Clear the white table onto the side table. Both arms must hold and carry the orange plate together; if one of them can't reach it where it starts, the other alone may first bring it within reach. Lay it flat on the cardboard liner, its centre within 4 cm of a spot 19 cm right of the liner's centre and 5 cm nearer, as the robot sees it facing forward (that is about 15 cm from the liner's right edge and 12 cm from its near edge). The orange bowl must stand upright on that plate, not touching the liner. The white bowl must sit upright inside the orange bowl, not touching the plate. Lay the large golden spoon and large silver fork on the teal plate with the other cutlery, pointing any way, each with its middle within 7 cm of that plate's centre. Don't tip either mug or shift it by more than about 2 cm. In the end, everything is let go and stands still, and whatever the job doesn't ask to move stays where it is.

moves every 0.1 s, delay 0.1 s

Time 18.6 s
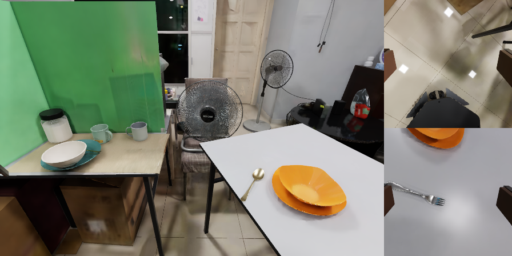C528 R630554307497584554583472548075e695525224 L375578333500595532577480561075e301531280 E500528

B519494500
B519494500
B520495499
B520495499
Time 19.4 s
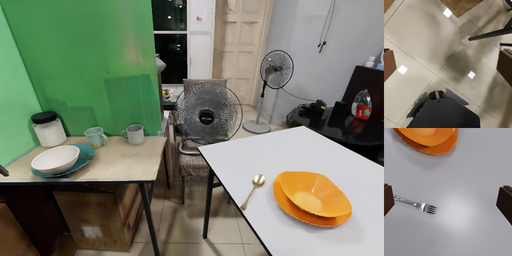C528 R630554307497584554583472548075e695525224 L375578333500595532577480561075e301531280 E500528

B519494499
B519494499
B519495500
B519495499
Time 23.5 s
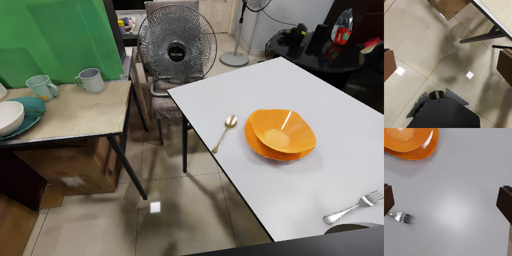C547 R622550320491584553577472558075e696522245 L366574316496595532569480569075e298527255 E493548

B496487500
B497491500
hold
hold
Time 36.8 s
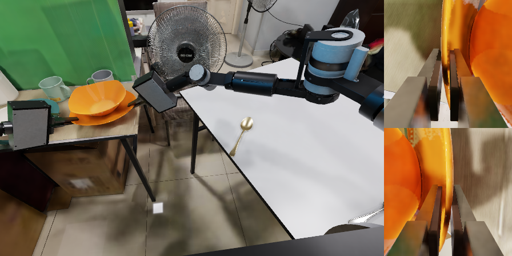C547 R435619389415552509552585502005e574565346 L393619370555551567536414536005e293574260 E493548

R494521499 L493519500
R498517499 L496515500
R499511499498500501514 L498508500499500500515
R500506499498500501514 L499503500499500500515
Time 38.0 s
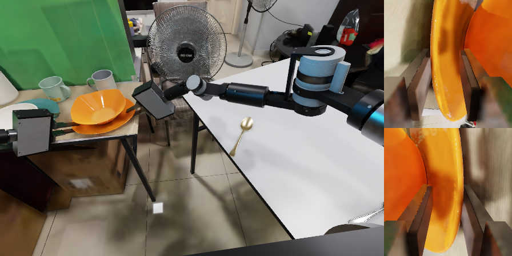C547 R434626389414551508551586500018e573571345 L390625371554551566536414537019e293577258 E493548

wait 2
R511497499 L496499496
R523494498 L492497491
R527487499505493502500 L490495489
R528480500510487504500 L490493489
R533473500513483506505 L490487490498498501500
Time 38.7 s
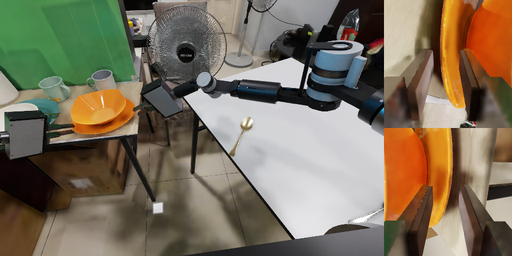C547 R444620388412548502548587512019e584571348 L387623366554551566536414537019e291575253 E493548

R538469498515479507505 L491482490496496502500
R543474497515479507505 L491474491495496503506
R547480495516479507500 L490469491494495504506
R544487495516478507500 L486468490494495504505
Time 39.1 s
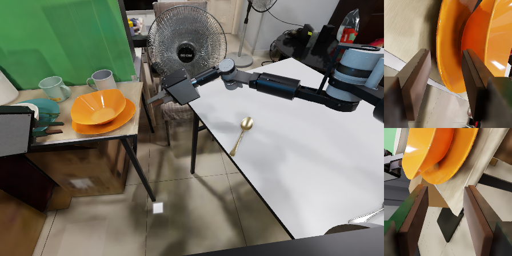C547 R461610385410542484532584543026e596574350 L383616362549559565537419546023e290571250 E493548

R539493495516478507500 L483470490493495503500
R541495494516479507506 L478475490493494503506
R544497493516479507506 L473480489493494504505
R545498493516479507505 L469485490492494504505
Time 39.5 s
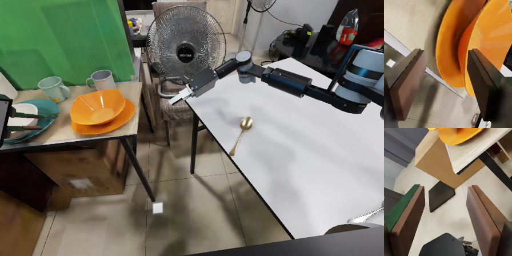C547 R482607381417539461499569572031e603575350 L373604356538570560537429560032e289566248 E493548

R547499492516478506500 L468489490493494504500e499499494
R548499492517478506505 L468491490493494504505e499501493
R546499492517479507500 L467494490493495503500
R547499492516478507500 L467493490494495503505
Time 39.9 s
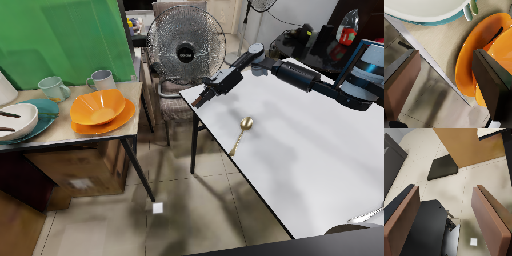C547 R501607377428543446469550581038e605573350 L360601351529579555535438570038e289564246 E493548

R548499491516478507500 L467494490493494503500
R546500492516478507506 L467494490493495503500
R548500492516478506506 L467494490493495504500
R547499491517478507505 L470494491494495504506
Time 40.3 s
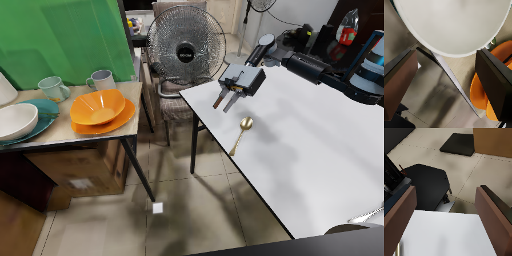C547 R525607372447553434433522571044e610567350 L343599346519587546532450581042e288562244 E493548

R549500491517478507500 L472494492495495503506
R541500493514482505500 L477496493495496502500
R534499494511485504500 L483496495496498501500
R518499497506492502500 L491498498
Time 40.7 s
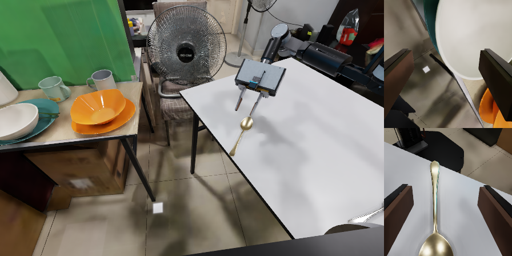C547 R544607368462564433414501550047e619562350 L332597343514591540529458586048e288561243 E493548

R504500500
hold
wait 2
R497512497500500500495 L501510503500500501495
R495525493500500500495 L502521505500500501495
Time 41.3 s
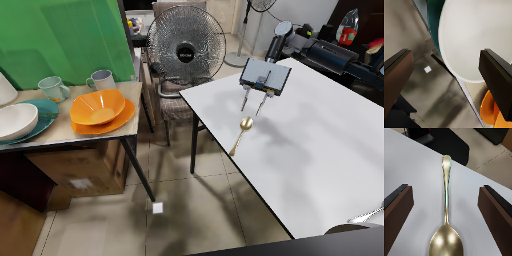C547 R544609367462565434413500550044e621562349 L332598343513591540529458586045e288561243 E493548

R495533490500500500487 L502527506500500500489
R495537489500501500488 L502529507500500499490
R496529491499501500490 L502524506500500500492
R498521494499500500493 L502520505499500500494
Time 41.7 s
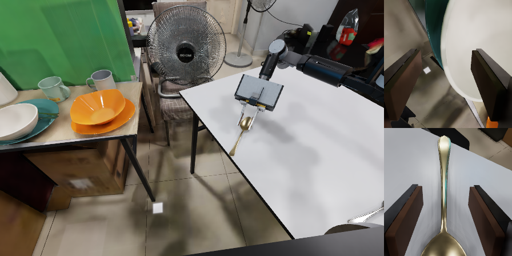C547 R542623363461564434414500551029e624569349 L333610346513590541529457586033e288563243 E493548

R498516496500500500495 L502518506499500500493
R498513496 L502517507500500500495
R499507498500500500474 L501509504500500500472
R500502500500500500475 L500502500500500500473
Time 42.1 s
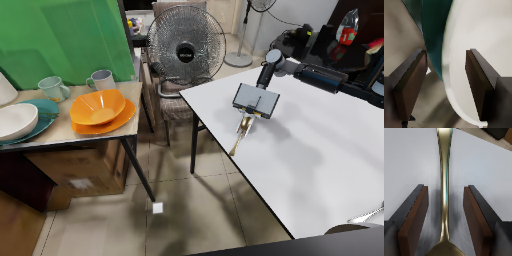C547 R541628362461564434414500551009e624572348 L334616349513591540529458586005e288564244 E493548

R500500500500500500492 L500500500500500500495
R500500500500500500492
R500501500500500500492
hold
R500490500 L500490500
R500480500 L500479500
R500476500 L500476501
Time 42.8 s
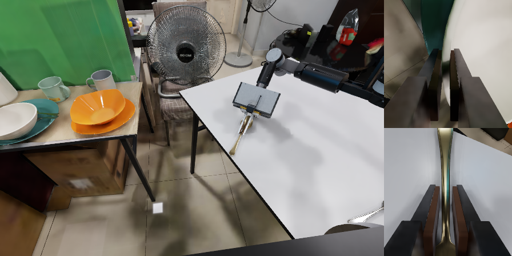C547 R541625362461564434414500551009e624571349 L334613349513591540529458586005e288564245 E493548

R500475500 L501475501
R500486501 L501486501
R500497501 L500497501
hold
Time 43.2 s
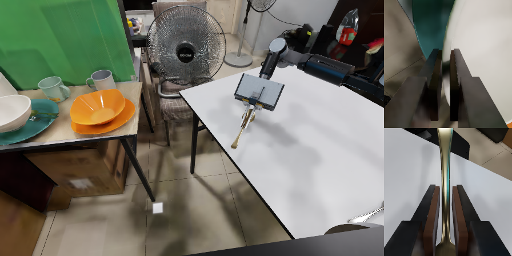C547 R541618362461564434414500551009e625567349 L334606349513591540529458586005e289561247 E493548

hold
R497498503500503500492 L511488503
R494497506500507500492 L522476507
R492496509500511500492 L537470512
R490494511500513500492 L548468515
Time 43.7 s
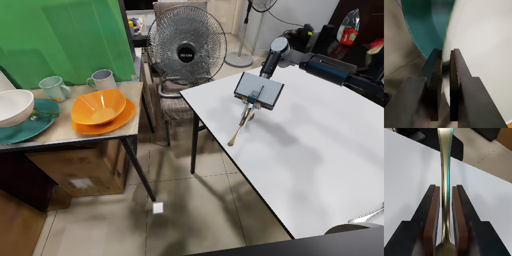C547 R539617364456564437418500558009e627566348 L341599351513591540528458586005e291558253 E493548

R489493513500515500492 L556478518
R487493514500516500492 L560489519
R488493513500515500492 L561496518
R489493512500515500492 L562499518
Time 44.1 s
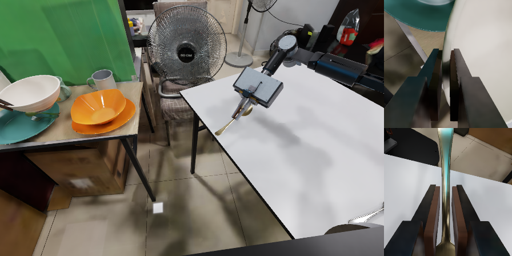C547 R534614370443565450434500575008e633566347 L366591359514591540528458586005e299549272 E493548

R492495510500511500492 L560503518
R495496507500508500492 L558507518
R497498503500505500492 L546515513
L535523510
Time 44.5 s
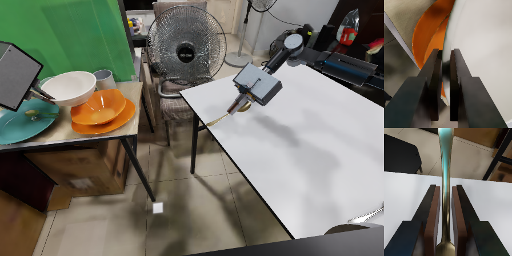C547 R530612374435565460447500585008e637565345 L393594367514590540528457586004e313544291 E493548

L525531507
L517537504
L511532502
L507525501e504505505
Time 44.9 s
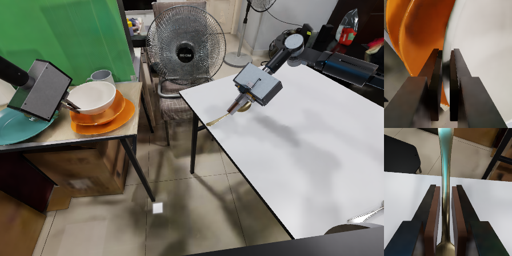C547 R530612374435565460448500585008e638565345 L402608369514590540529457586004e319547298 E493548

L504519501e502503503
L501514500
L500508500500500500514
L500502501500500500509
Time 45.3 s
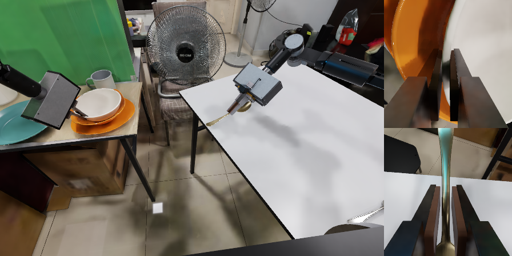C547 R530612374435565460448500585008e638565345 L403614370514591540529457586012e319549299 E493548

hold
hold
hold
hold
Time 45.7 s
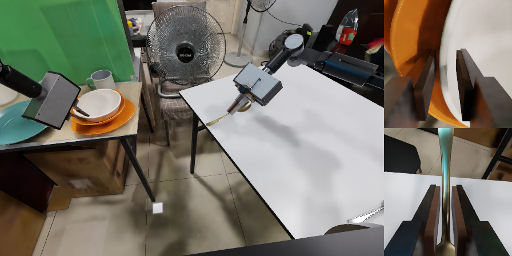C547 R530612374435565460448500585008e638565345 L403614370514590540529457586014e319549298 E493548

L498485493
L496470487
L512468487503498494500
L528470488506496489500
L546485494509495483504
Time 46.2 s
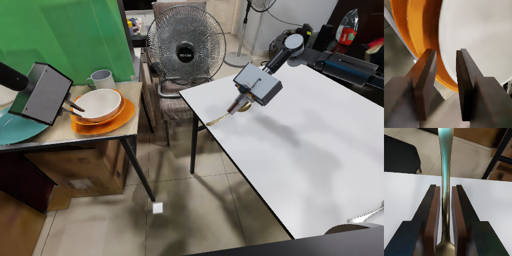C547 R530612374435565460448500585008e638565345 L408601364520587544522452585014e318547297 E493548

L563499499512494477500
L566504498512495478500
L565505498511495479500
L566506497503493481506
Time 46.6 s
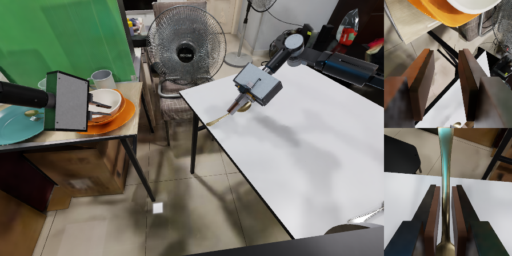C547 R530612374435565460448500585008e638565345 L437601364542566563493433574017e325554303 E493548

L567506496495493483506
L568506497488493485506
L567508496481492487500
L567507496480492487505
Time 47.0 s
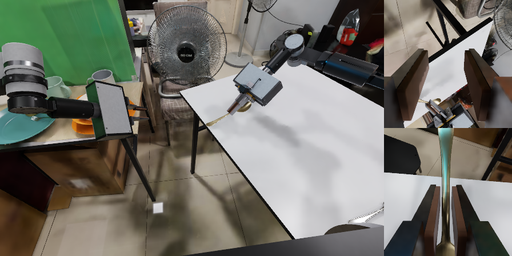C547 R530612374435565460448500585008e638565345 L466604363550566557469452582027e345561316 E493548

L567507496481492488500e557515521
L567508496481492488500
L568508495481492487500
L559508500484494490505
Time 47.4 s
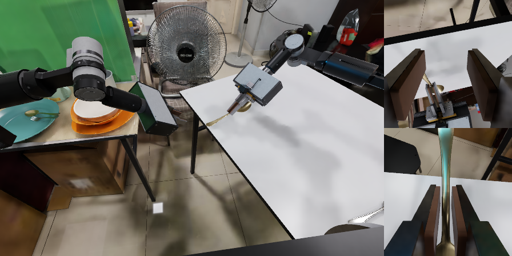C547 R530612374435565460448500585008e638565345 L496607362557570543452486586030e369567324 E493548

L551509503487495492505
L540509508493497495500
L532509511
L527510513500500500492
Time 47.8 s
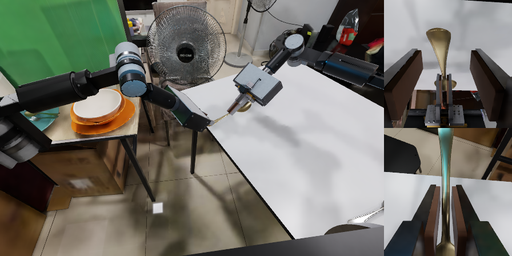C547 R530612374435565460448500585008e638565345 L515611365560570537447500585035e386571325 E493548

L525510513500500500492
L514506507500500500470e515496500
L503502500500500501472e503494500
L499500501500500501491
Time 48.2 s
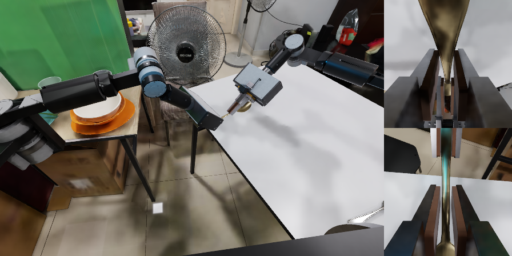C547 R530612374435565460448500585008e638565345 L521613369560571537448500585010e394571325 E493548

L500499501500500500491
L500500500500500500491
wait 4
R500499500500500500516
R500498500500500500516
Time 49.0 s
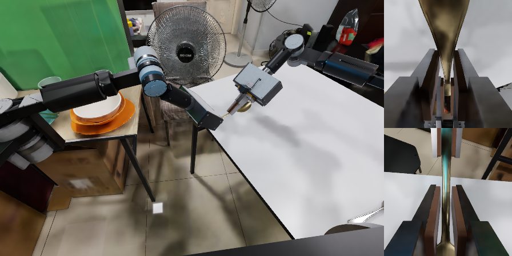C547 R530612374435565460448500585012e638564345 L521613369560571537448499585010e394571325 E493548

R509481503500500500519
R519464505500500500513
R529473492500501501507 L482497500500496499491
R537486479500502501500 L464493501501492499491
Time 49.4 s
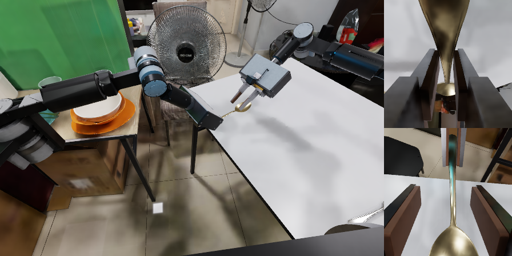C547 R538602373435564460448500585038e645560341 L518613368559570539445500584010e389570325 E493548

R540496472500503500500 L450490502502490499491e456486500
R539501468 L439489502502488498491e448486498
R540503467500502499500 L436488502502487499491
R540503468500503499500 L437488502502487499491
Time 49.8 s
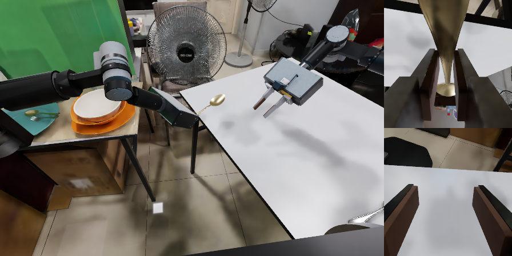C547 R555601359434564462451500587039e665558329 L493608369552568551431499572010e370566324 E493548

R539502468500503500500 L437488501502487498491
R539502468 L437489500502487498491
R539503468500503500500 L437491500502487499491
R539503468500503500500 L436492499502487499491
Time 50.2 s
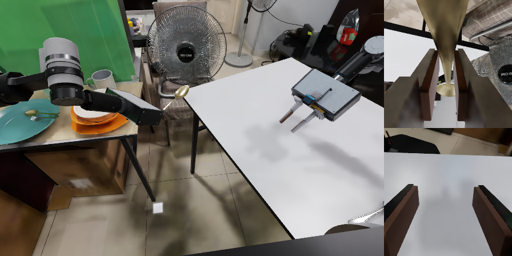C547 R572603344432564465454500589039e682557312 L464604369542566563417499556010e350564318 E493548

R539502467500502500506 L437493498500485498491
R539502467500503500506 L436494498499483499491
R539503468 L436495497498481500491
R539503468500503500500 L436497496497479499491e476503485
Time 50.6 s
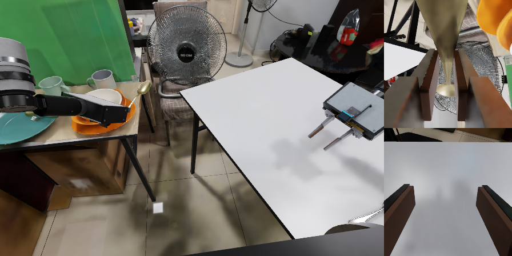C547 R589604329431565467457500590044e695556291 L435602368525566571405501532010e334564311 E493548

R539502468500503500500 L436499495498479499491e477506485
R539502468500503500500 L437500493497479500491
R538503468500503500500 L437500493497479500491
R538503467500503500500 L437500494497479499491
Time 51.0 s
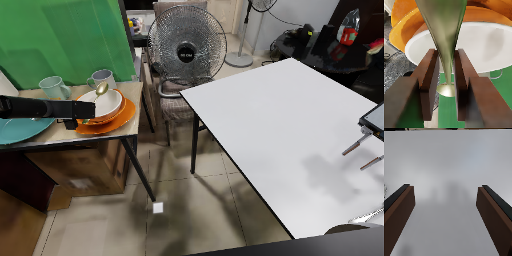C547 R606605315430564469460501592044e702556267 L407602366501570572400502499010e324564304 E493548

R538502468 L437501494497479499491
R538502468500503501500 L437501493497479500491e480506481
R535503470501503501505 L436501493497479500491e480507481
R533502473501502500505e497513455 L437502493497479499491
